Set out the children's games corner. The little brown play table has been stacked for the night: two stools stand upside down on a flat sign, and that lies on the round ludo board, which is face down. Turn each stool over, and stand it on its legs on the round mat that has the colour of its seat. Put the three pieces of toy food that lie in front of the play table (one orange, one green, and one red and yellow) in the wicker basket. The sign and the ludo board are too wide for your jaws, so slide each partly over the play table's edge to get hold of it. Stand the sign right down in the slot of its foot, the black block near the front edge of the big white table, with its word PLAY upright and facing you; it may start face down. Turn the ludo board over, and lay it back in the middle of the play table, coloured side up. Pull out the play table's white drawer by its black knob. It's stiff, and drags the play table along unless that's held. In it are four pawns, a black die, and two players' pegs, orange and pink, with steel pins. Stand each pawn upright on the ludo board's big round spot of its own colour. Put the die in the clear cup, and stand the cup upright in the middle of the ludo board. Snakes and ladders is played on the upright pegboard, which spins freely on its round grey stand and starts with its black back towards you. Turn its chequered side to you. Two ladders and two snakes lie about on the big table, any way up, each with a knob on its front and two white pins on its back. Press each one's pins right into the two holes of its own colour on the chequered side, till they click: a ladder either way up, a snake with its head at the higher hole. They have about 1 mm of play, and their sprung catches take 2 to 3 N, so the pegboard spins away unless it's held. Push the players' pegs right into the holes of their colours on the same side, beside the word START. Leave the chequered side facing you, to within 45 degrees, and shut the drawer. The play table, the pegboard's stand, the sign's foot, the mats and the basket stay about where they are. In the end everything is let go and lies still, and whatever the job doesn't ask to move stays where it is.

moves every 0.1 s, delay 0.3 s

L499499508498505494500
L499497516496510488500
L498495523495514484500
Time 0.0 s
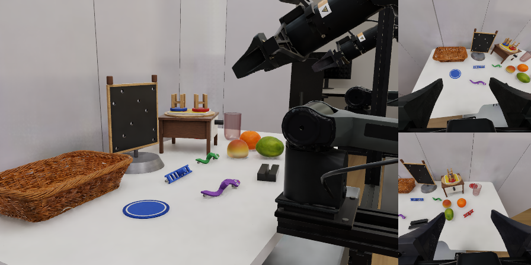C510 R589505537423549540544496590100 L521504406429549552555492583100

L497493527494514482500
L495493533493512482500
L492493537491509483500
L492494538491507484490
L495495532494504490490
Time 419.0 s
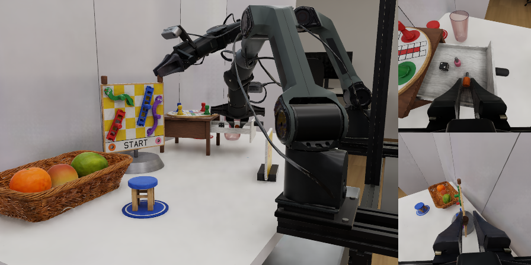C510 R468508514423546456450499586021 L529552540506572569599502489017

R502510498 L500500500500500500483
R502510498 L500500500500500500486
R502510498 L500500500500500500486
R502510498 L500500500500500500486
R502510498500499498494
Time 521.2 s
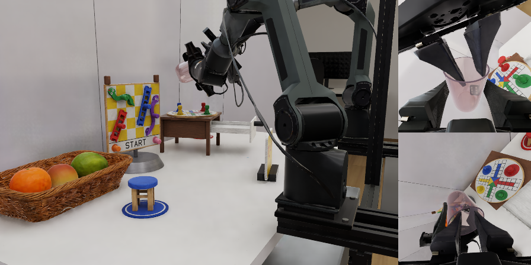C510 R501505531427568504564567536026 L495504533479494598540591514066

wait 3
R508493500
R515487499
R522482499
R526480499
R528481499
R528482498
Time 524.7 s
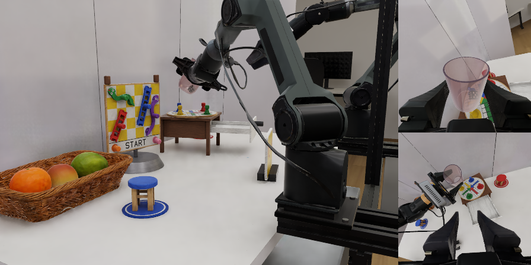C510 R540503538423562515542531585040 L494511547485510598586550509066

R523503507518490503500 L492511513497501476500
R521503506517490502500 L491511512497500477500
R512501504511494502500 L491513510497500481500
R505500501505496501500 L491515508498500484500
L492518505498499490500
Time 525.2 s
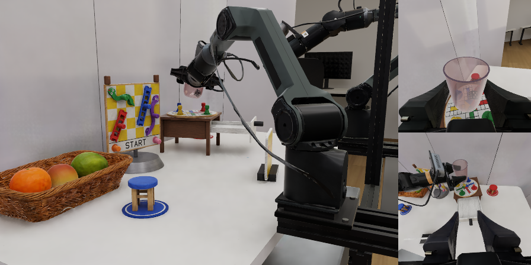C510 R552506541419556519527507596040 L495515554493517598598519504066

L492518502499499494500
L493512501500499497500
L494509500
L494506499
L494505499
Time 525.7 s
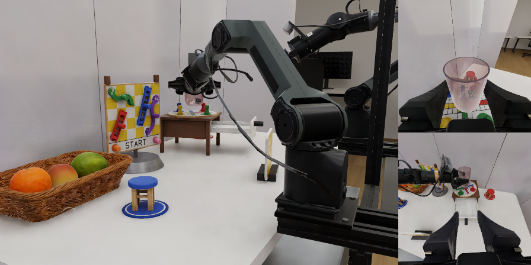C510 R554505542417553519522499598040 L494523557496521598600501504066

L494505499
L494508498
L494509498
L494510498
L494508498
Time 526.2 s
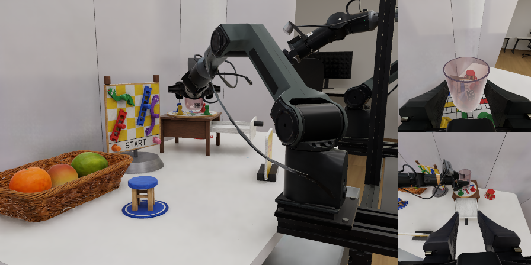C510 R554505542417553519522500597040 L494525557496520598600500504066

L494505498
L494503497499499500522
L494501497500499500522
L494501497500499499513
L494501497
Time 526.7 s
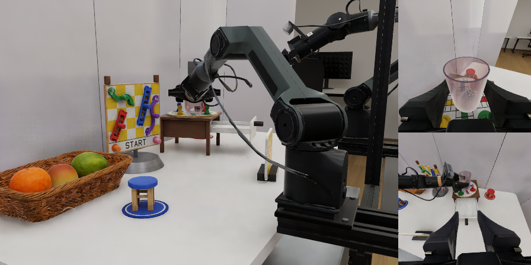C510 R554505542417553519522500597040 L494528557496520598600501504070

L495502498
L497501498
hold
hold
hold
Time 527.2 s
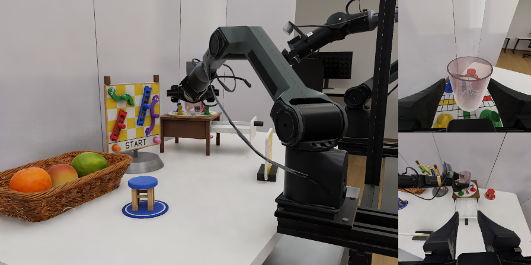C510 R554505542417553519522500597040 L493528557496520598600500504087

L500498501
hold
hold
hold
hold
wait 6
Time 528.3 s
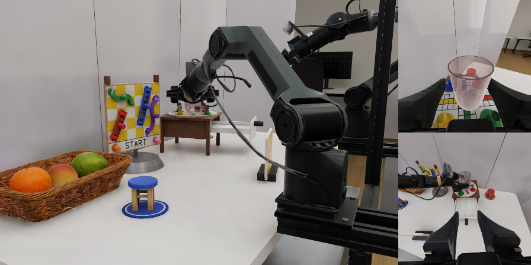C510 R554505542417553519522500597040 L493528557496520598600500505087

hold
R498516499498500493500 L500499489
R497531499497501487500 L501497478
R497531500497501487500 L501496478
R497534501499501486500 L500494476
R496538501499501484500 L501495473
R497533501499501486500 L501497476501501501500
R497535501499501485500 L504502474500502501500
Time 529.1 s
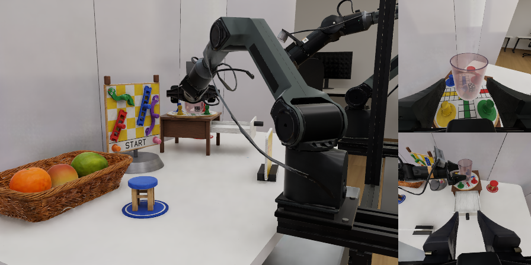C510 R554512541424562517523502597040 L493528552496521598600500505087

R496537500498500484500 L506507470499503501500
R496531500499500487500 L506508473
R495530501499500487500 L507514473498503501500
R494531501499500487500 L510520472498504501500
R494529501499500488500 L510521472497505501500
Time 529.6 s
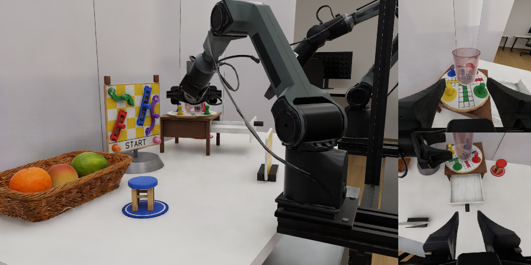C510 R553530540443581514526502597040 L495529540498523597600500503087

R495517501500499493500 L511526474497506502495
R495505501 L511530476496507502495
R495498501 L513532477496508502492
R496498501 L513538481495510502492
R496498500 L512543485494510502492
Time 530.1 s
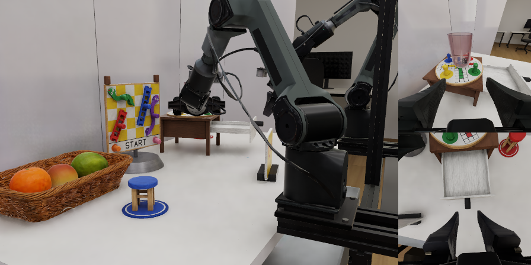C510 R553542540459591511527501596040 L498537530503527596600500497084

R496498500 L511545488493510501492
R497498501 L509534491495507501492
R498498501 L507529495496506501492
L505524499497505501492
L504523501497505501492
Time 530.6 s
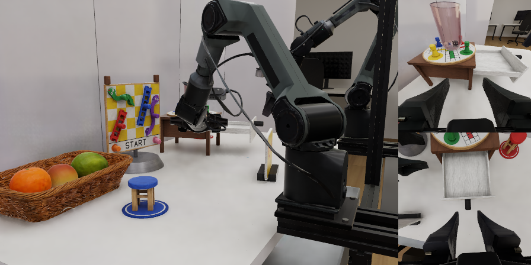C510 R552542540459590511526500597040 L502550524513534593599501486070

L504521501497505500492
L503518500497504500492
L503516499498504500492
L502516499498503500492
L502516499498503499492
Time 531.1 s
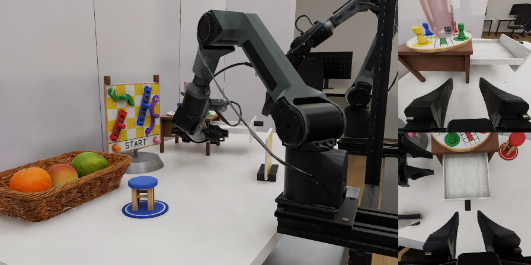C510 R552542541458590511526500597040 L503558524518537591598502480055

L502515499498502499492
L503513498498502499492
L503510498498502499494
L502508498
L502507498
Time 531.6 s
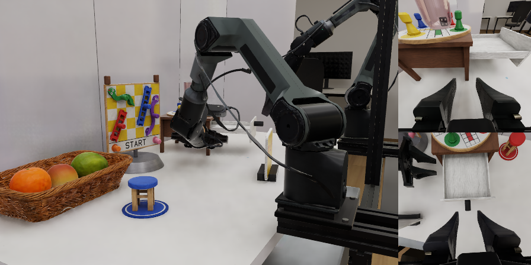C510 R552542541458590511526500597040 L503562524521539590597502477040

L501506498
L501507497
L501507497
L501506498
L501503499
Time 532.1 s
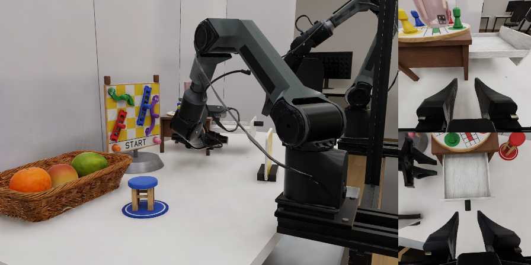C510 R552542541458590511526500597040 L504563524522540589597502476036

hold
hold
hold
R498508501 L503503508
R495515502 L505507516
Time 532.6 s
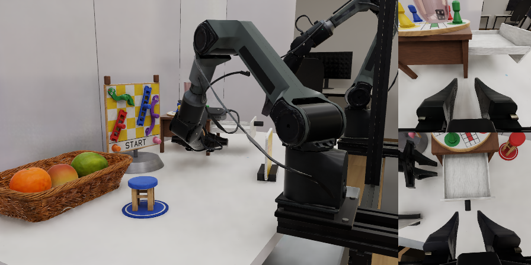C510 R552542541458590511526500597040 L504564524522541589597501475036

R496514502 L504506515
R498518502 L506507516
R499519502 L506507516
R500518502 L505506515
R500517502 L505505513
R500515502 L504504511
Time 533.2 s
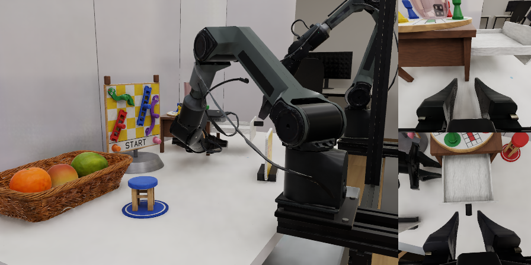C510 R549544541457589511525500597040 L504566527523540589597501475036

R501515501 L503504510
R502513501 L503503509
R502513501 L503502506
R502513501 L503501504
R502513501 L502501503
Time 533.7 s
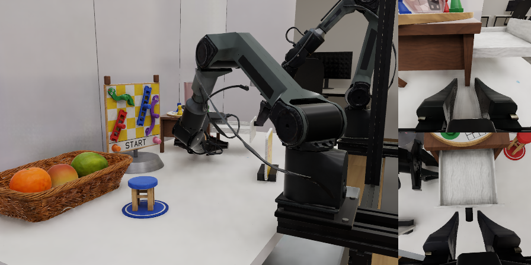C510 R547550542457589511524499597040 L505568532523540589597501475036

R503510501 L502501503500499500464
R504507501 L502501502500499500464
R505506501 L502500502500499501479
R505505500 L500500501500499501490
R505505500 L500500501500499501490
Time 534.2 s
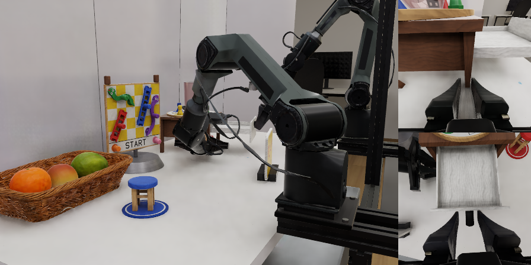C510 R546553542457589512524499597040 L505569533523540589597501475016

R505505500 L500500500500500500490
R505504500499500499460
R503503500499500499460
R501501500499500500476
R500501498499500500485
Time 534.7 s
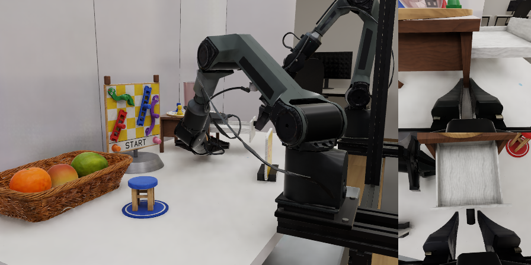C510 R547553542457590512525499597032 L506569533522540589597500476011

R500501498499500500485
R500501498499500500485
R500501498
hold
hold
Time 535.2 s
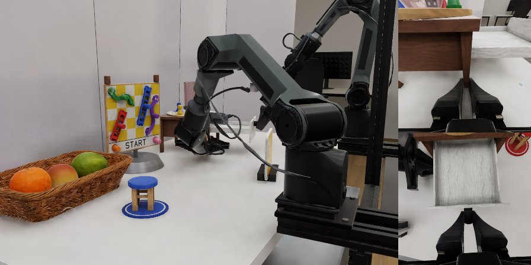C510 R548554543458590511525500597016 L506569533522540589597501476011

hold
hold
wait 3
R489500501
R479499504
R471499506
